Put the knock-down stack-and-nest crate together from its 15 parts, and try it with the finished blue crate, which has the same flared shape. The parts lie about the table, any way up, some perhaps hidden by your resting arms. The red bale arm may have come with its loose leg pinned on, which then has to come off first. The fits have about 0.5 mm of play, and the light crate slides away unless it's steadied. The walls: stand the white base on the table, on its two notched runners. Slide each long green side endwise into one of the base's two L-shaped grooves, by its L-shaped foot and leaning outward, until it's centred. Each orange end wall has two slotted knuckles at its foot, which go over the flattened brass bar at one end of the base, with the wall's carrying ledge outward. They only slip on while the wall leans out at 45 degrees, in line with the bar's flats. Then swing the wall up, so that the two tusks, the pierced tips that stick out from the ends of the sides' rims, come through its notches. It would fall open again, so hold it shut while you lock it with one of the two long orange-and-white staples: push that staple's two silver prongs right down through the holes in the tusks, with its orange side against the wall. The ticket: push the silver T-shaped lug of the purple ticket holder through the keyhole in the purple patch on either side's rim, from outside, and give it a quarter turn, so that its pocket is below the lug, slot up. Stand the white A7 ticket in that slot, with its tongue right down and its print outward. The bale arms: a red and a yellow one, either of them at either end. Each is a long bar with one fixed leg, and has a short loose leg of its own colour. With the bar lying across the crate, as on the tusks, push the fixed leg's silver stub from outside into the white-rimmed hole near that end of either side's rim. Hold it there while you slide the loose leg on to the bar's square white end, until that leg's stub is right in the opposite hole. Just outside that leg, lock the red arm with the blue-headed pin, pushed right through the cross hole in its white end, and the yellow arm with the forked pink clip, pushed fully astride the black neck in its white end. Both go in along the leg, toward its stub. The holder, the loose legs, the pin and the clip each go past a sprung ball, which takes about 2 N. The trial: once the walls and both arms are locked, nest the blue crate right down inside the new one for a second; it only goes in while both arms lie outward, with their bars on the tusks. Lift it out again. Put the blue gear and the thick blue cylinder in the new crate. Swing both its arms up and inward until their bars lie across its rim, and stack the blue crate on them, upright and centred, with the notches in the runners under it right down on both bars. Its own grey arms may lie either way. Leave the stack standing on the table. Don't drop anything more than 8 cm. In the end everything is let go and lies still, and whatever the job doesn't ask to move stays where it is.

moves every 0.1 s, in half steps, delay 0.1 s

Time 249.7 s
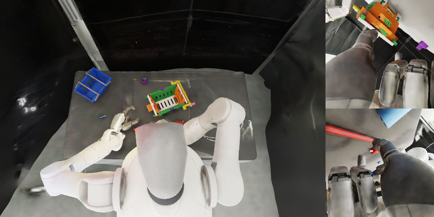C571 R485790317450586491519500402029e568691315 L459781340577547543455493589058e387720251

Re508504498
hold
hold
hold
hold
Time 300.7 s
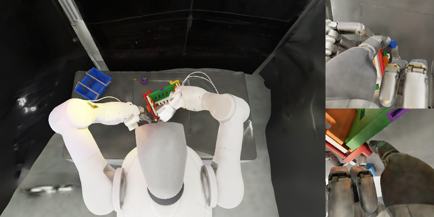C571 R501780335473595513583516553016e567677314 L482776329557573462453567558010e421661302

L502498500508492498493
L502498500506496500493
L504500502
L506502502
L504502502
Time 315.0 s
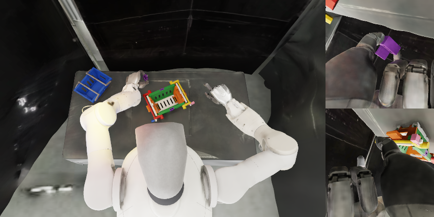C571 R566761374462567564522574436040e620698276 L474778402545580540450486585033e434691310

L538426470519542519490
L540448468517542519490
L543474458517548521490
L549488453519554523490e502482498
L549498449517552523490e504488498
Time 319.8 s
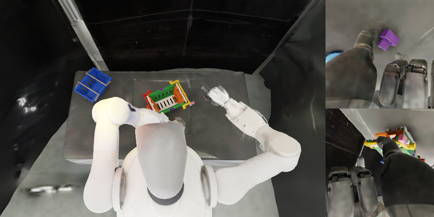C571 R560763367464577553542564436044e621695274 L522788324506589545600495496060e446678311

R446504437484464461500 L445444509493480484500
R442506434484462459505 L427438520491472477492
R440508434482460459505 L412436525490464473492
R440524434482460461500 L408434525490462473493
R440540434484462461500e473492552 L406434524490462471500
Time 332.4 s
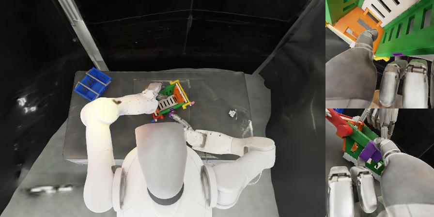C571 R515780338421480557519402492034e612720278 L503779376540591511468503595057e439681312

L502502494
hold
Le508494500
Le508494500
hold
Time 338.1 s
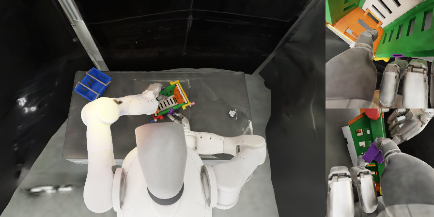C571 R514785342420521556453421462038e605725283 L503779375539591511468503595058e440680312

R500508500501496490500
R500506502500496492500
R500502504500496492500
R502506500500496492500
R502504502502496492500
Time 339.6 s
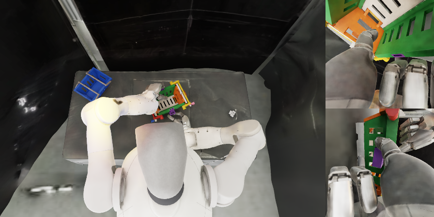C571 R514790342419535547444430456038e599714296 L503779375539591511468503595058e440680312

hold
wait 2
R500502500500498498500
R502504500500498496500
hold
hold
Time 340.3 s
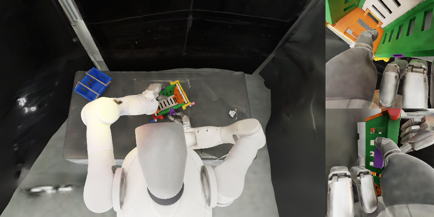C571 R515790342419537546443431456038e599713297 L503779375539591511468503595058e440680312

hold
hold
R502500502
R504500502
hold
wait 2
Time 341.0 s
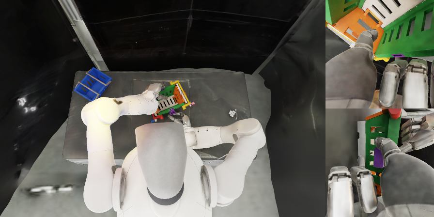C571 R515790342419537546443431456038e600713296 L503779375539591511468503595058e440680312

hold
R505498486
R510498473498500502500
R520492471493504514500
R527484478490506525500
R537476486486508539500
R543468493479508549500e560488429
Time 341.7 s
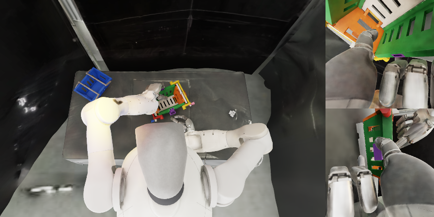C571 R520787337416527546453420462038e607711290 L503779375539591511468503595058e440680312

R544468497482508541500e557488425
R548472495484506533500
R554466499493498518505
R562464502500494500505
R580466505507486482507
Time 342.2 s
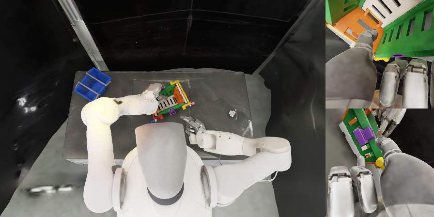C571 R533778335411508546478406474040e620705273 L503779375539591511468503595058e440680312

R598470508512480469505
R613482513512476459507
R619492513513474455505
R619498513513474453506
R617498513515472451505
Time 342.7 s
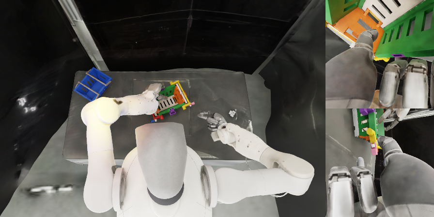C571 R561774337411536526455422456049e627695253 L503779375539591511468503595058e440680312

R613498515513474449500
R611500515513476447500
R609500515513474447500
R605502514511474447500
R595512516511476451500
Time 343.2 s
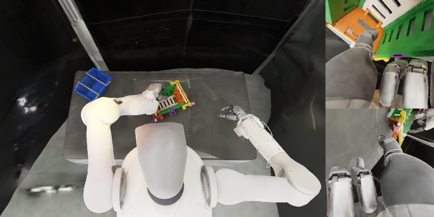C571 R595774342439578512438462431052e627694244 L503779375539591511468503595058e440680312

R587522513513478455500
R576542511511482459500
R565558512510484463500
R548552509508486470500
R536540506505490478500
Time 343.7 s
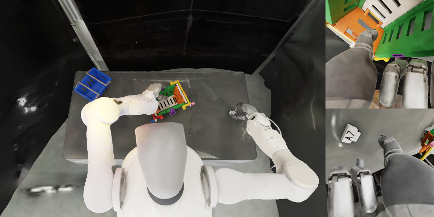C571 R613784345468594513441491420052e627694248 L503779375539591511468503595058e440680312

R522526505503492486500
R512516503502496492500
R508510502
R506510500500498496500
R502506500
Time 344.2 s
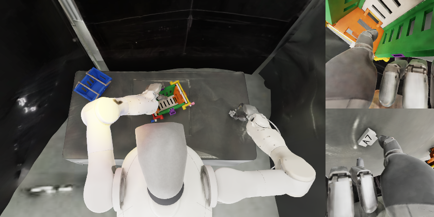C571 R619790346478597514445499417052e627695252 L503779375539591511468503595058e440680312

hold
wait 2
R498506502
R498512502
R498512500
R496512500
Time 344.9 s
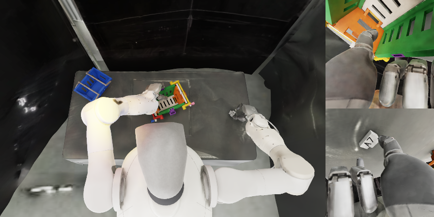C571 R619792346478597514445500416052e627696254 L503779375539591511468503595058e440680312

R496510502
R498510502
R498508500
R498508500502500498500
R498508502
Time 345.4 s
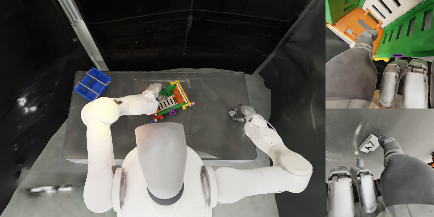C571 R618794346479597514445501417052e626696256 L503779375539591511468503595058e440680312

R498504500
R498504500
R498508500
R498508502
R500506502
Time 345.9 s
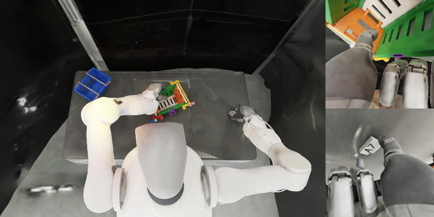C571 R618796346479597515445501416052e626696258 L503779375539591511468503595058e440680312

R498506502
R498508500
R498508500
R498506500
hold
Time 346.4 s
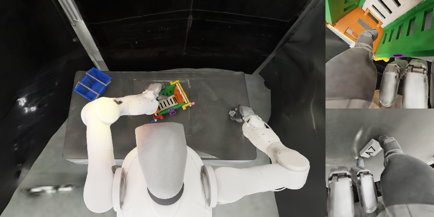C571 R617798346479597515445501416052e626697259 L503779375539591511468503595058e440680312

hold
hold
hold
R500500502500500500491
R498500502500500500491
R498500502500500500494
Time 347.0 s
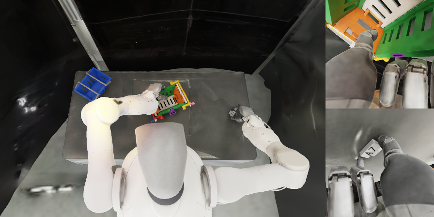C571 R617798346479597515445501416046e626697259 L503779375539591511468503595058e440680312

hold
R498500500500500500460
R500500500500500500460
R500500502500500500467
R500500500500500500467
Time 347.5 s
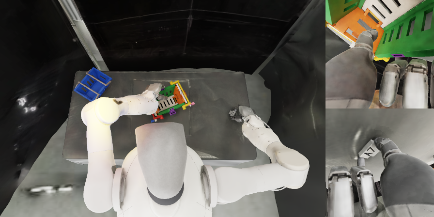C571 R617798347479597515445501416036e626697259 L503779375539591511468503595058e440680312

R500500500500500500467
R500488500
R500476500
R502472500
R500482500
R500482500
R500476500
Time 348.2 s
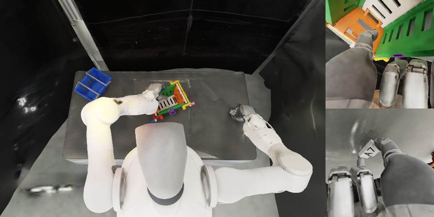C571 R617793346479597514445501416036e627696255 L503779375539591511468503595058e440680312

R502472500
R502482500
R502494500
hold
hold
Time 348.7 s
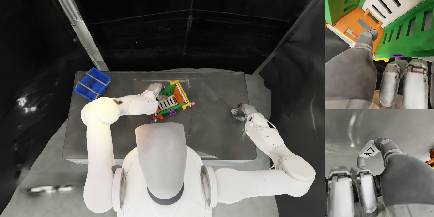C571 R617789346479597515445501416036e627695252 L503779375539591511468503595058e440680312

hold
R490494499499506510490
R480490497499510518490
R466482492500518532490
R455474489501528544490
R449470489501532548490
R445470489501532552490
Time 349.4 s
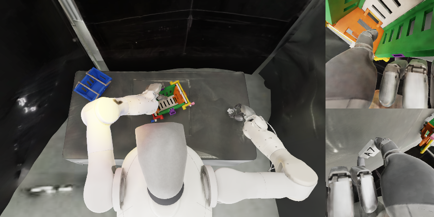C571 R608784345455587520433482428036e627695248 L503779375539591511468503595058e440680312

R445474489497532554490
R444478491493534554490
R442480493493534554490
R442480493493532554490
R444482495489532553490
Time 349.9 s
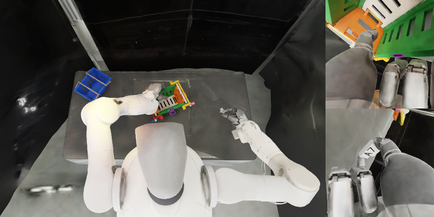C571 R590777342424552539435439455036e627694244 L503779375539591511468503595058e440680312

R442484495487532551490
R440484494485530551490
R442484497483530553490
R442486497481530553490
R440486496479528551490
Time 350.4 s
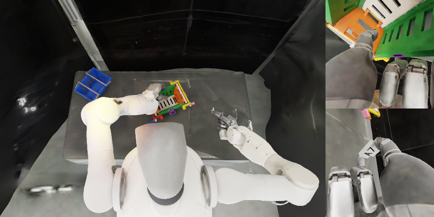C571 R576773341420521556462409481036e627695246 L503779375539591511468503595058e440680312

R440486496477528551490
R440488496475526551490
R438490496473524550490
R438490498471522550490
R438490498469522550490
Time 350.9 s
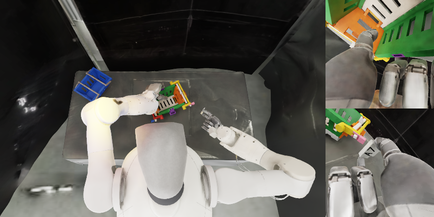C571 R558769340434499575515402512036e627696253 L503779375539591511468503595058e440680312

R436490498467522550490
R436492498465518548490
R438492498465516548490
R438494498463516548490
R438496498461514548490
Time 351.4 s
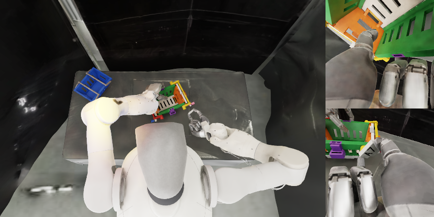C571 R541767339451500587562430535036e624697264 L503779375539591511468503595058e440680312

R440498500461512548490e486520533
R442500505459512546490e484522533
R442508503457512546490
R442508505459510546490
R452512505466508538490
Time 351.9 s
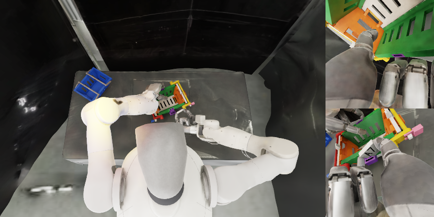C571 R525767341459514590588482543036e620702274 L503779375539591511468503595058e440680312

R460518504470506530490
R474524504481502517490
R486528505494500508490
R494520504
R498512500
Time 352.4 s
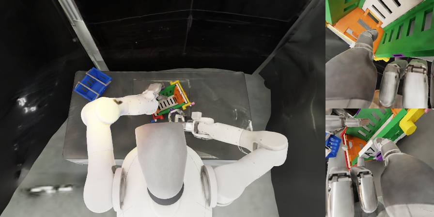C571 R519772342458521589591501542036e616706280 L503779375539591511468503595058e440680312

R498506500
hold
hold
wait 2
R500504500502502500490
R500508502504502502490
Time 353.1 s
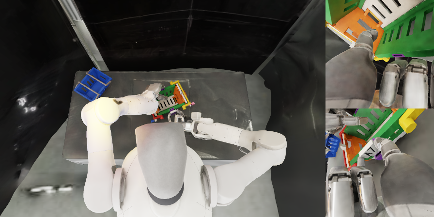C571 R518774342459521589591502542036e616706281 L503779375539591511468503595058e440680312

R500506500
hold
hold
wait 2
R500500500502500500490
hold
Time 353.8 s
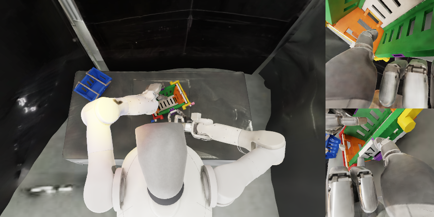C571 R518774342459518589591502541036e615707281 L503779375539591511468503595058e440680312

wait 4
R500502500
R500506500502502500490
R500506500
R500506500
R500508502
